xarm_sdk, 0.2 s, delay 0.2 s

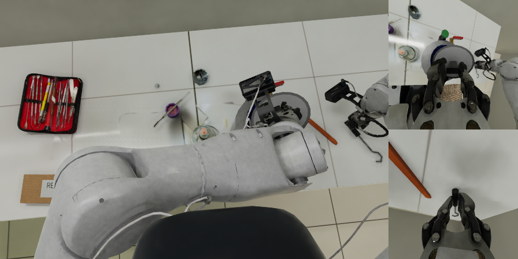R 407 -531 23, -9 -4 -99, 50 -87 -1, 13. L 405 -215 279, 60 -20 -78, 18 -91 37, 25. Camera 188 6 993, 26 -3 -97, -10 -100 0
right.set_servo_cartesian([407.5, -530.5, 23.1, -179.6, 5.8, 30.1])
right.set_gripper_position(95)
left.set_servo_cartesian([404.8, -215.0, 279.4, 154.6, -30.7, 24.6])
left.set_gripper_position(176)

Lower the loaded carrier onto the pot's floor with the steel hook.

right.set_servo_cartesian([406.5, -532.5, 19.7, -179.7, 6.1, 30.0])
right.set_gripper_position(0)
left.set_servo_cartesian([403.8, -217.2, 271.7, 152.6, -30.4, 25.6])
left.set_gripper_position(0)
